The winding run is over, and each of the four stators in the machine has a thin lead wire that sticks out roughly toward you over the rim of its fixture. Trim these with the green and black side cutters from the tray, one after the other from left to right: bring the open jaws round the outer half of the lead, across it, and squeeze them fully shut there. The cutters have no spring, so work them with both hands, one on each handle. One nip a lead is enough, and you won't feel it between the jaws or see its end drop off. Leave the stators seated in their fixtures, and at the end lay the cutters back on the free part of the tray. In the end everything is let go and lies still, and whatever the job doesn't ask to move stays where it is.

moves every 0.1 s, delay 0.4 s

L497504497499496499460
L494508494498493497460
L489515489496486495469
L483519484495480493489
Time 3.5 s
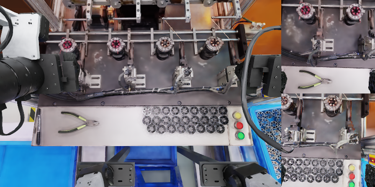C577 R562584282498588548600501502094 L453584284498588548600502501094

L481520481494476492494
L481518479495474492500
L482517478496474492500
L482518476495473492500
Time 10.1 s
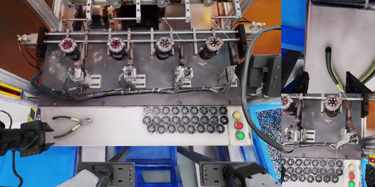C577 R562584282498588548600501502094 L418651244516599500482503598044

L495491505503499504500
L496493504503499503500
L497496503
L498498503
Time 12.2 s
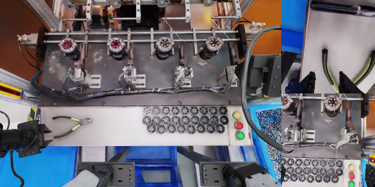C577 R562584282498588548600501502094 L416650245511599503479500598030

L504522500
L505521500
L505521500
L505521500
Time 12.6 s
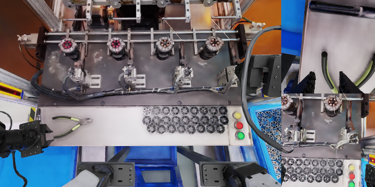C577 R562584282498588548600501502094 L416652245510599503478499598030

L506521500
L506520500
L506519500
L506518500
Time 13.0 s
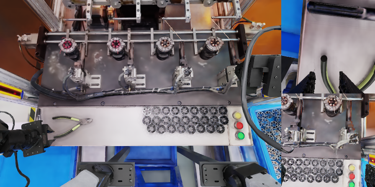C577 R562584282498588548600501502094 L416654245510599503478499598030

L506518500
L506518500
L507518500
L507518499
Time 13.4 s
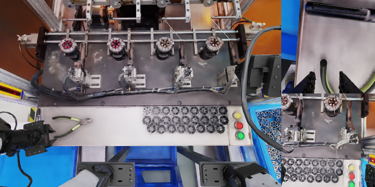C577 R562584282498588548600501502094 L416656245510599503478499597030

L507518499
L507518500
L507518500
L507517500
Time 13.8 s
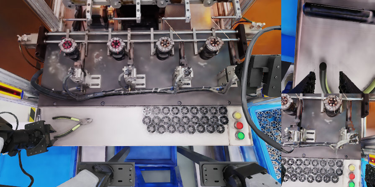C577 R562584282498588548600501502094 L416657245510599504477499597030

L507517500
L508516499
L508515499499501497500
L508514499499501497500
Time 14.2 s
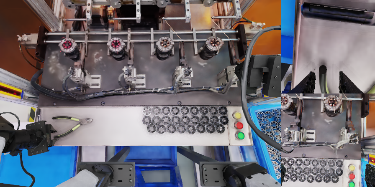C577 R562584282498588548600501502094 L416659245510599504477499597030

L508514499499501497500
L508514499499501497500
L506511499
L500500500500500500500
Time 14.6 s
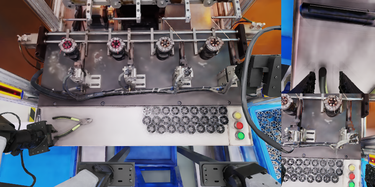C577 R562584282498588548600501502094 L416660245510599504477499597030

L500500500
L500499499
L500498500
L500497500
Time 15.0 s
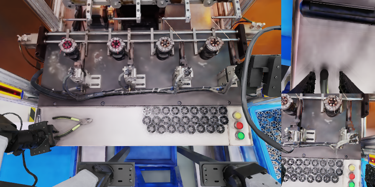C577 R562584282498588548600501502094 L417661245510599503477499597030

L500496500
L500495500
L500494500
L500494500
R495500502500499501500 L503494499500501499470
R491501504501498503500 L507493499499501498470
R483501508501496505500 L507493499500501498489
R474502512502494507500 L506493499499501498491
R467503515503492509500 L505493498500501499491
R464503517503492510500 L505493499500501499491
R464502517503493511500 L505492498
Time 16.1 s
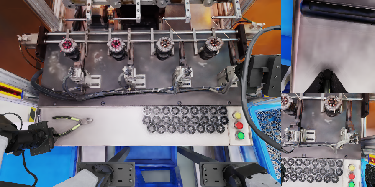C577 R561584282498587548600502502094 L417661245511599503477499597010

R463501518503493511500 L505491499
R463502517503493512500 L504481499
R463502517503493512500 L502472500
R466501516503493511500 L500459501
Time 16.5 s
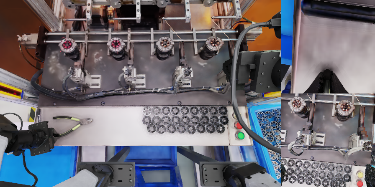C577 R554585285489586550599507509094 L417661245511599503477500597010

R468500515503494510500 L499451502
R470499513503494510500 L501448502
R476500510502496508500 L505462500500502499491
R477500510502496508500 L511463501501505499491
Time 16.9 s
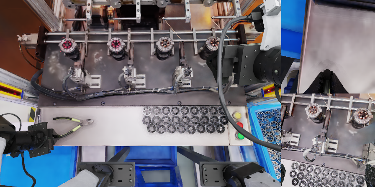C577 R546586290479584550597515516094 L419657244512599502477501597010

R476500510502496508500 L515461503502508500491
R473501511502495508500 L514452507504510503491
R477501509501496507500 L509461507505509503491
R476501510501495507500 L512463508506511504491
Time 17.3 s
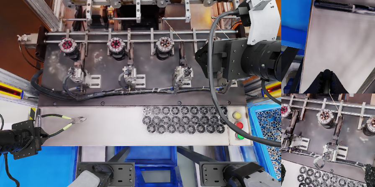C577 R540586293471581551595521521094 L417643245509600503478499597010

R475500511501495508500 L516463509506514504491
R473500511502495509500 L516458512508516505491
R470500512502494510462 L516453515510518508491
R468499512503493510462 L518454515510519508491
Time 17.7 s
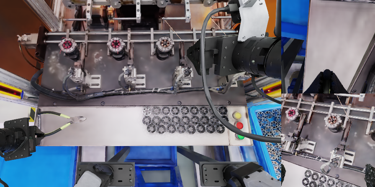C577 R535587295466579551594524525094 L420632246506600505484496599010

R470499511502494509481 L517463513508517506491
R469500511502494509500 L517463513509517507491
R468500512502493510500 L516461515510518508491
R472499511502494509500 L513465514510516507491
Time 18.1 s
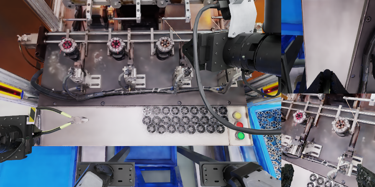C577 R530587298460576551591529529066 L424621249501599511498489599010

R470500511502494510500 L513462518511518508491
R468499511503493510500 L514461520511519509491
R471499509502494509500 L512466519510517508491
R470499510502493510500 L510465524511517509491
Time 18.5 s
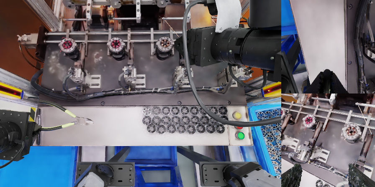C577 R524588301453573550588534534056 L430611252497598517514483598010

R468499511502493510500 L509464527512518510491
R471498509502494509500 L505469526511516509491
R470499509502493509500 L503471533511516509491
R470497510503493510500 L500473538511517509491
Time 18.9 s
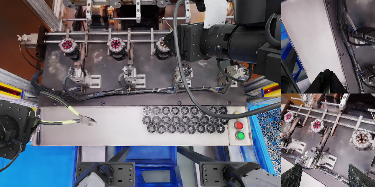C577 R518588304446569549584538539056 L434601257495597525531478592010

R471496509503493510500 L498475539510516509491
R471497509503493510500 L494478547511515509491
R471497508503493509500 L490479553512515510491
R470497509502493510500 L487478560514515511491
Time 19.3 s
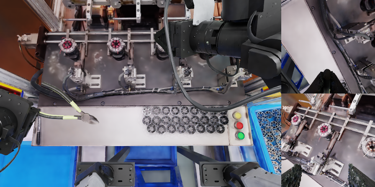C577 R512589307441565547580542543056 L438593262493594533546474585010

R476497506502494508500 L486480550513512510491
R476496506502494508500 L485481551514511510491
R474493506503494509500 L484481555514511510491
R471494507503493509500 L483480564515513511491
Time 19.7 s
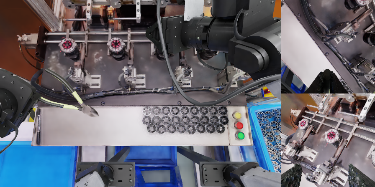C577 R506590309435561546575545548056 L440590271494593536558473577010

R475494506502494508500 L484482556514511510491
R475492507503494509500 L484482556515511510491
R474488508504494510500 L485480558516512510491
R471486509505493510500 L485478566517514511491
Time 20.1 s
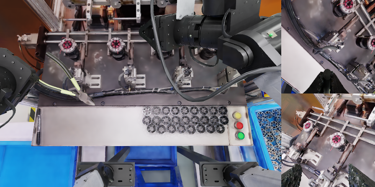C577 R502591311431557543572548550056 L438588282494591541566473570010

R475487507504494509500 L487480557515512509491
R474485507504494509500 L488480557515512509491
R473483507505494510500 L488478558516513509491
R470483508505493511500 L487477566517514510491
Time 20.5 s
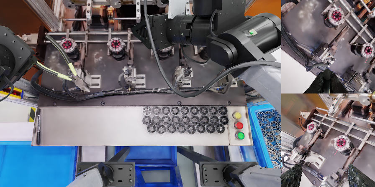C577 R498593313427555541568551553056 L436588293494589545573474562010

R475485506505494510500 L489480556516512508491
R475485506504493510500 L490481556515513509491
R474484507505493510500 L490480558516514509491
R471485508505493510500 L489477566517516510491
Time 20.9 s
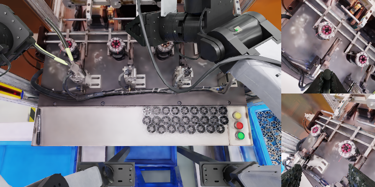C577 R493594316424551539564553556056 L433586305495587550580474554010

R475486505504494509500 L491482554515513508491
R472486506504493510500 L492486553516516510491
R468485508505492511500 L493487554517519511491
R471485507505493510500 L493483551518517511491
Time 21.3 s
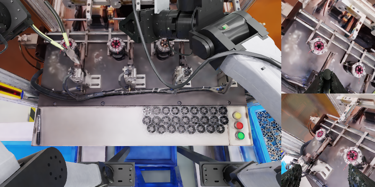C577 R488594318420547537559555559056 L431585317496583555586475545010

R469488506505493510500 L492485550520520512491
R467487506505492510500 L493489545521522513491
R463486509505492511500 L494492541523525514491
R461488509505492511500 L494499536522526515491
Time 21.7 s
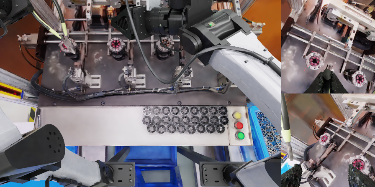C577 R483594321416542535554557562056 L430586327500581559592477533010

R462492507504493509500 L493495526524526516491
R463492505504494508500 L494481520528526517491
R471490503503495507500 L496466517528521516491
R475490502503496506500 L498458517529519516491
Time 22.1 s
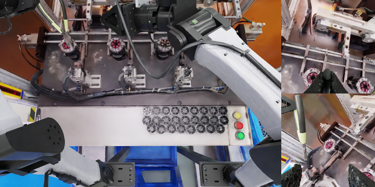C577 R476595324413537532548559565056 L431591335508577564597480513010

R478491502503497505500 L499458516528518515491
R478492502503497505500 L499464513525516513491
R479495501502498504500 L497468513522514512491
R482496501502498504500 L497469512521512511491
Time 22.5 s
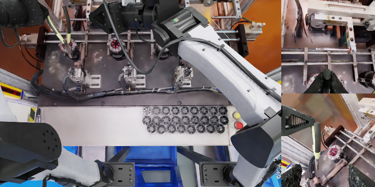C577 R467596327410534529544560567056 L429601336516573566599484493010

R483496502502499503500 L498469511520512510491
R484496504502499503500 L498470510520511510491
R483496504502499503500 L498469509520511510491
R486498503 L498469509519510509491
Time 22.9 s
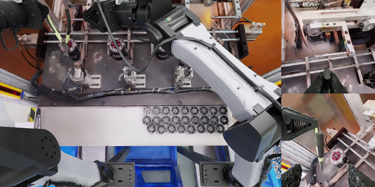C577 R463596327409532528542560568056 L430601337521568571598491480010

R489499501 L498467510517508508491
R491499501 L498465510517506507491
R492499501 L498466510516505507491
R492499501 L497466510515504506491
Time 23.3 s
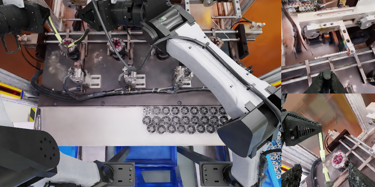C577 R461595328409530527541559569056 L430602337525565572596494472010

R492500501 L497467509515504506491
R493500500 L497470508513503506491
R496500500 L497475507511502505491
R498498500 L498483507508501504491
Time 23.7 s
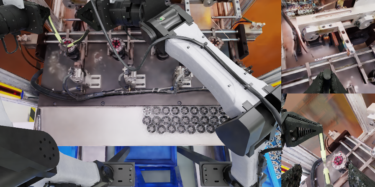C577 R460595328409530527540559570056 L430602337526563573595497469010

R500497501 L497492506505500502491
R500497501 L497499504
R500497501 L498502502
R500497501 L499504501
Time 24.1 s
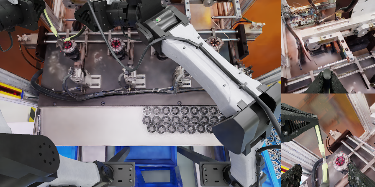C577 R458596328408530526540560569056 L430595338526557578594503466010

R500497501 L499505500
R500498501 L499505499
L499504499
L500504499
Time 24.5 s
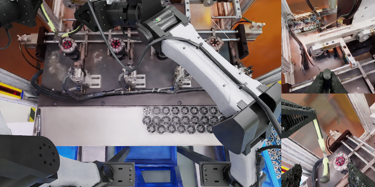C577 R458596328408530526540560569056 L430593340526554580594506466010

L499502500
L499502500
hold
hold
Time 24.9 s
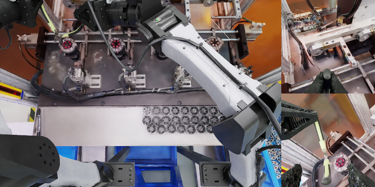C577 R458595328408529527539560570056 L430593340526554580594506466010

R497502500501501501500
R493504500501501502500
R486512497501501502493
R480523494500501502493
R476533491498501500493
R475540491497501499500
